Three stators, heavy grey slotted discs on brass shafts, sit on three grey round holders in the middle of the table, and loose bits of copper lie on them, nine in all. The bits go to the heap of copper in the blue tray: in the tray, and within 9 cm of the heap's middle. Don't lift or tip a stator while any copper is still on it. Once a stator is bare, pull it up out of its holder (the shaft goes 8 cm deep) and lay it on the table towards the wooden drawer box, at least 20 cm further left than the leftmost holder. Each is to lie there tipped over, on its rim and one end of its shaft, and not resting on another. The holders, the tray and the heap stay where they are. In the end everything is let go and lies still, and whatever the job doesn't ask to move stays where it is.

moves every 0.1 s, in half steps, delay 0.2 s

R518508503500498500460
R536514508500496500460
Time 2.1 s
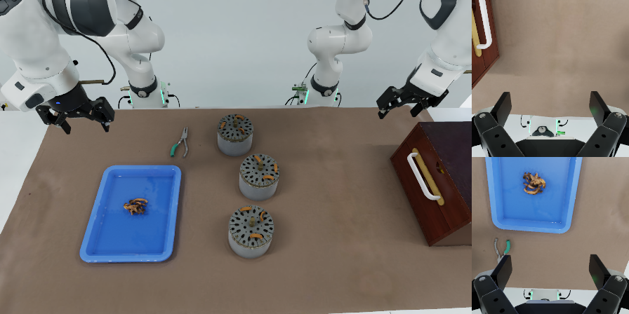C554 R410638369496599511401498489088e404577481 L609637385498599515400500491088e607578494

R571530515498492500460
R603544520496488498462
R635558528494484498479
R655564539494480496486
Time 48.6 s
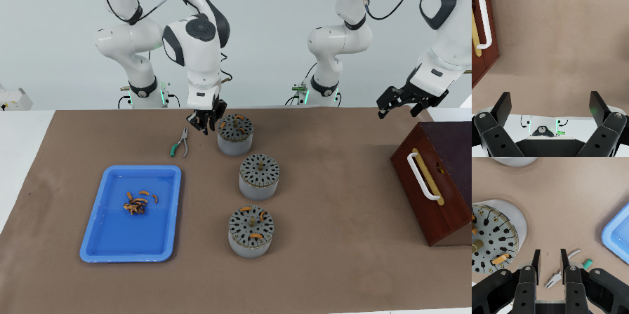C554 R483675407500600501422501437025e412575497 L609637385498599515400500491088e607578494

R538492544
R519492525
R507492512
R502492506
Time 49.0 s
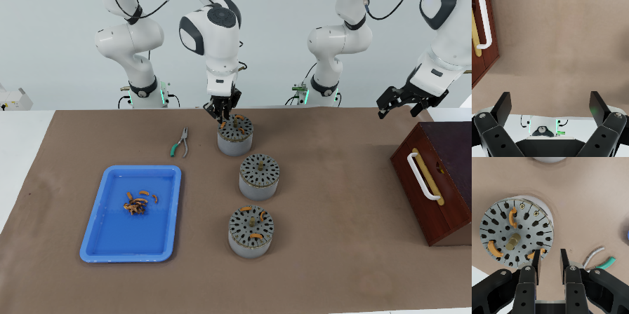C554 R492674417500600501423500436025e412574500 L609637385498599515400500491088e607578494

R502492504
R502492504
R502492504
R500492502
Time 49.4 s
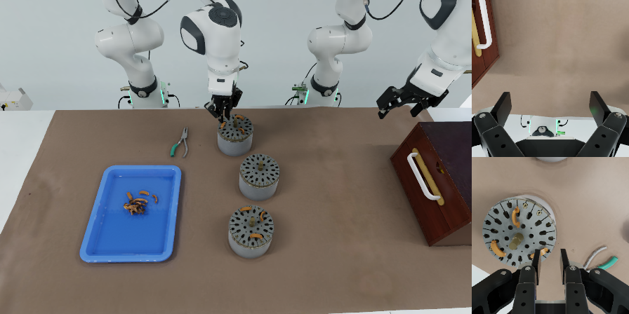C554 R493674418500600501423500437025e412574500 L609637385498599515400500491088e607578494

R500492500
R498494498
hold
hold
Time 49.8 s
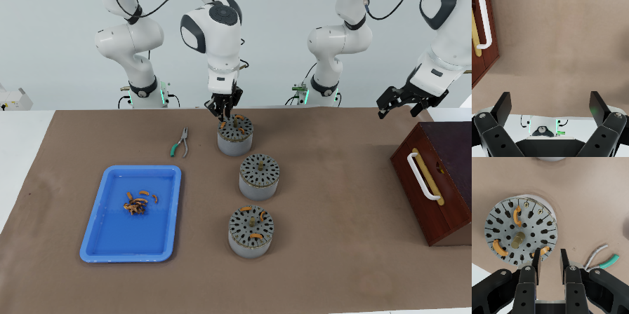C554 R493673418500600501422500438025e412574500 L609637385498599515400500491088e607578494

hold
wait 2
R522504503500498500508
R540506506500498500508
R570516507500498500508
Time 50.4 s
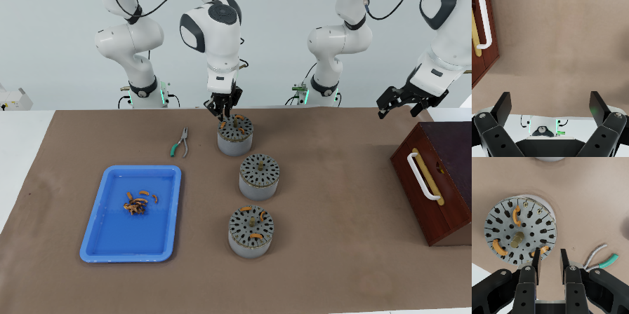C554 R493673418500600501422500438025e412574500 L609637385498599515400500491088e607578494

R594528506
R590554500
R575576489
R549588480
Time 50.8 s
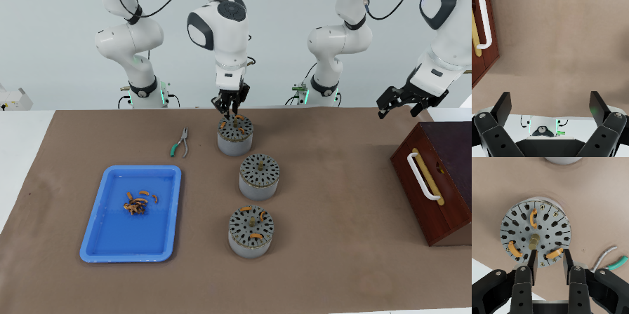C554 R499672421501600501422501438033e413575500 L609637385498599515400500491088e607578494

R529588477
R517574479
R511560482
R509546486494498502500
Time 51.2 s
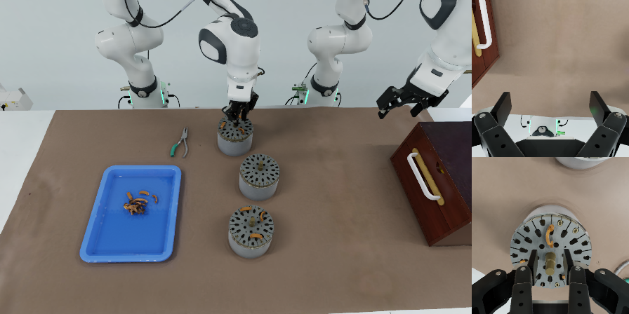C554 R506682422500600503422502438033e418576492 L609637385498599515400500491088e607578494

R506538488494498502500
R506528490494498502500
R506524490494498502500
R506520490494498502500
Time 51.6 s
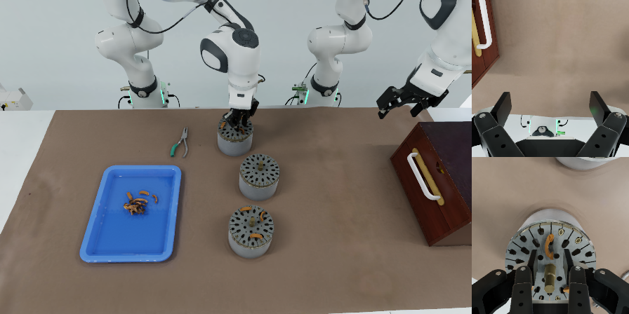C554 R507688422500600504422502438033e420577488 L609637385498599515400500491088e607578494

R506518490494498502500
R506518490494498500500
R506518488494498500500
R504518492
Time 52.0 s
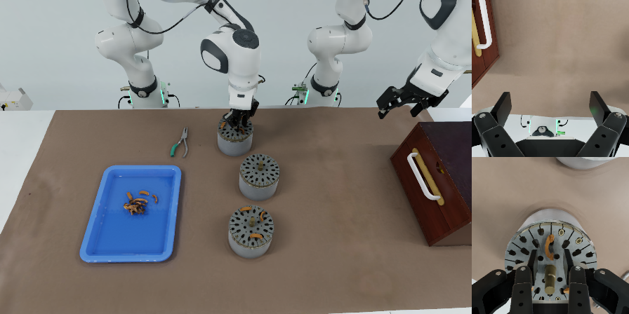C554 R507689421500600503422502438033e420578488 L609637385498599515400500491088e607578494

R502512494
R500506496
R498500496
R498496496
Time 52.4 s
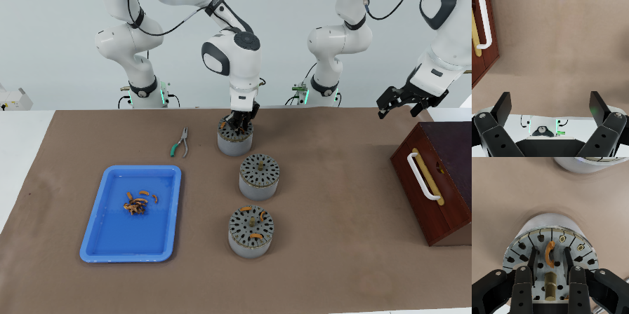C554 R508691421500600501422500437033e421578487 L609637385498599515400500491088e607578494

R498496496
R498496498
R498496498
hold
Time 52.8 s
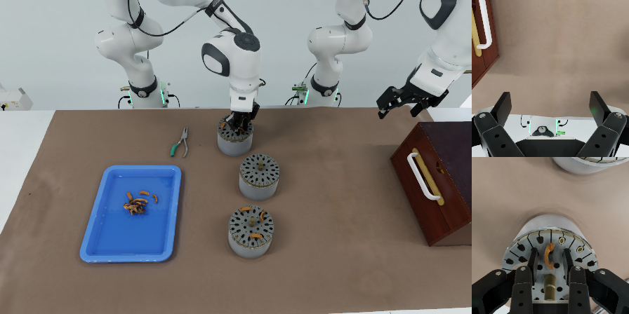C554 R508692420500600501422500437033e421578487 L609637385498599515400500491088e607578494

hold
hold
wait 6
R498498502500500502467
R498498502500500502467
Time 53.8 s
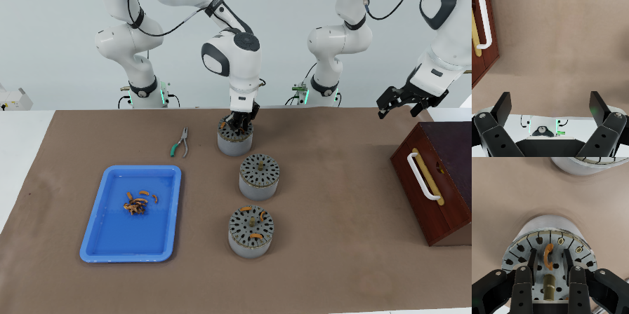C554 R508691420500600501422500438033e421578487 L609637385498599515400500491088e607578494

R498498502500500502467
R498498502500500500483
R498500502500500502491
R498500502500500502491
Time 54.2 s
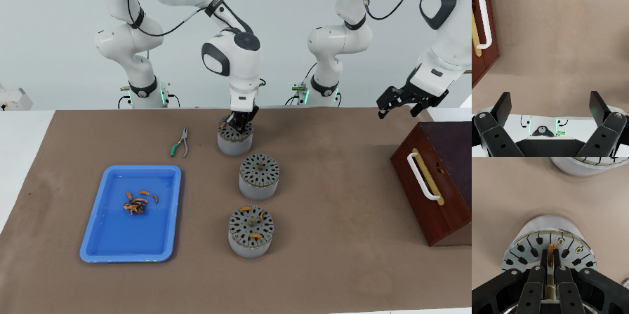C554 R508691420500600500422500437009e421578487 L609637385498599515400500491088e607578494

R498500502500500500491
hold
hold
R500480502
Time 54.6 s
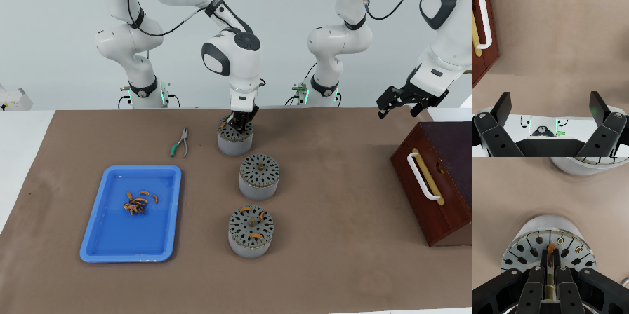C554 R508691420500600500422500437009e421578487 L609637385498599515400500491088e607578494

R500462502
R496426500
R494394496
R460400462
R427416431
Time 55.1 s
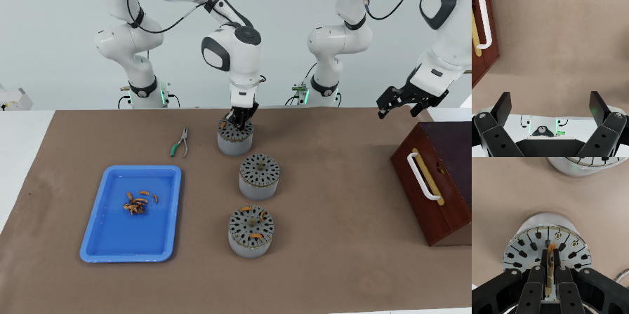C554 R507685420498600499422498437009e419577489 L609637385498599515400500491088e607578494

R396458402504498496491
R381494387506498494491
R379522385508498494491
R381538387508498494491
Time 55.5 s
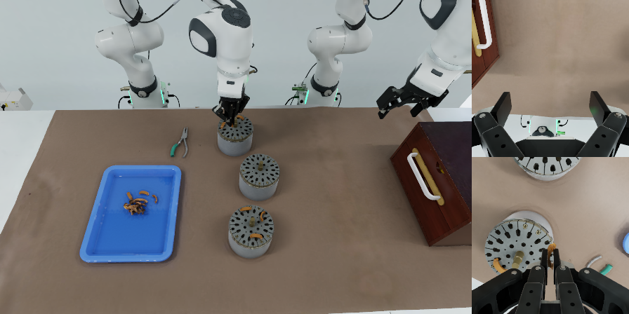C554 R496672409497600497422496438009e415576493 L609637385498599515400500491088e607578494

R387552389506498494491
R393564385506496494491
R397572382504496492491
R397576376502496494491
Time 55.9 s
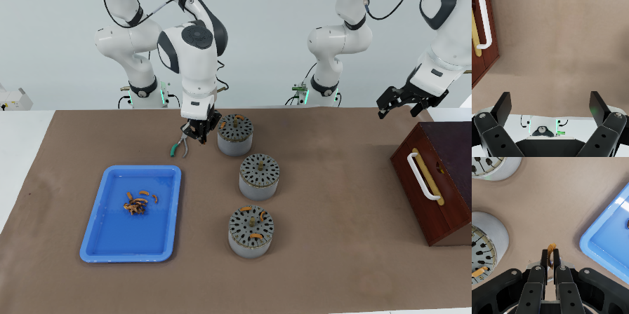C554 R474675392497600499421497439009e413576489 L609637385498599515400500491088e607578494

R397576372502496494491
R397574368502496496491
R399572368500496496491
R401572368
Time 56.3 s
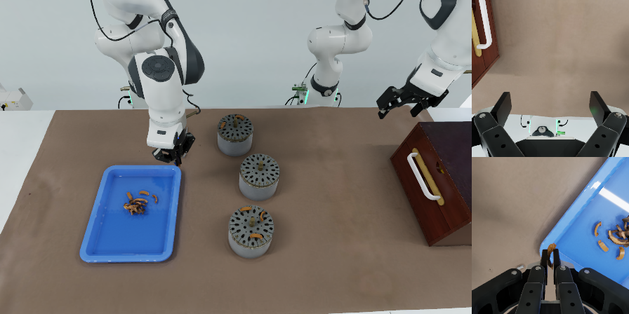C554 R456683376498600500421499439009e412578480 L609637385498599515400500491088e607578494

R421586387
R438600405
R467610433500494498491
R488614455500494498491
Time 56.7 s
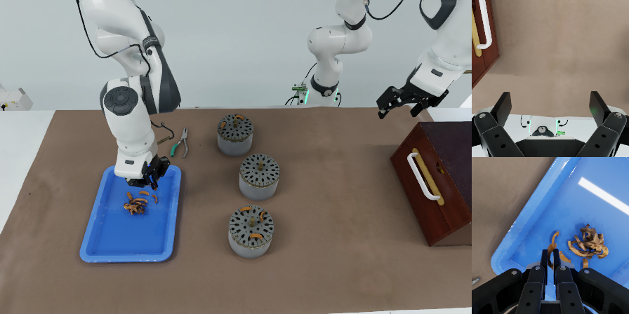C554 R439692361499600501420500439009e410583468 L609637385498599515400500491088e607578494

R499602470500494500491
R503588478
R503568480
R503554482
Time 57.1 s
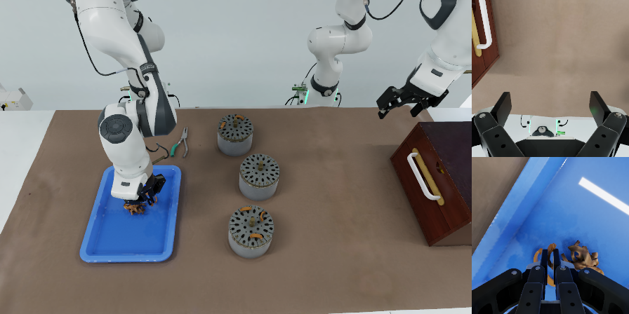C554 R436706356500600502421501439009e410588460 L609637385498599515400500491088e607578494

R503538484
R501528484
R501522486
R501522486
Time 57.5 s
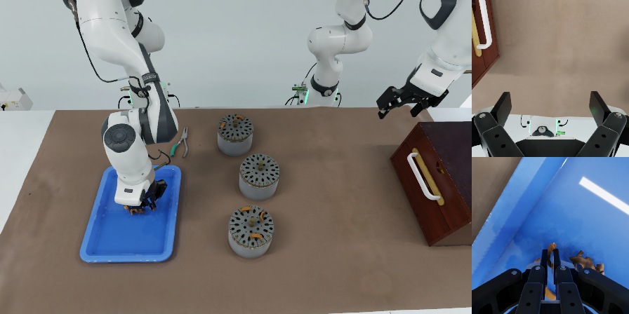C554 R436711355500600502421501439009e411590457 L609637385498599515400500491088e607578494

R501522486
R501522486
R501520488
R500516490
R500508492
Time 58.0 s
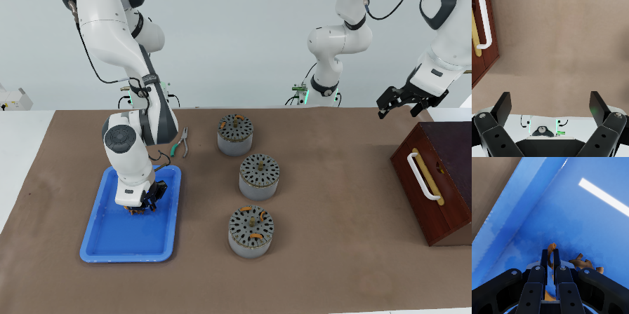C554 R436712355500600501421500438009e411590456 L609637385498599515400500491088e607578494

R502502494
R502496498
R502496500
R500496502
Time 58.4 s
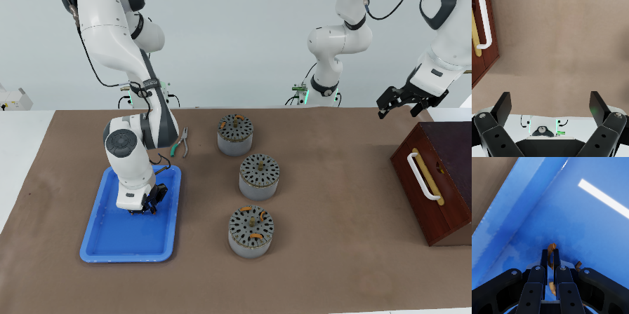C554 R436714353499600501422500437009e411592455 L609637385498599515400500491088e607578494

R498498504
R498498504
R498498504
R500498504
R500498504
R500498504
R500498504
R500498506
R500498506
R500498506
R500498504
R500498504
R500498504
R500498504500500500514
R500496502500500500513
R500476502500500500513
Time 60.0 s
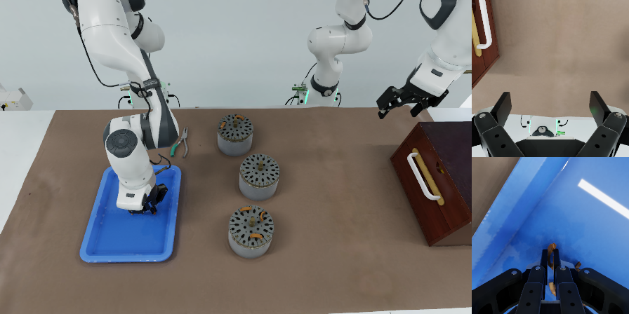C554 R436714353499600501422500437009e412592455 L609637385498599515400500491088e607578494

R500456502500500500505
R504416508500506500500
R509382512498510498500
R536370548498534498500
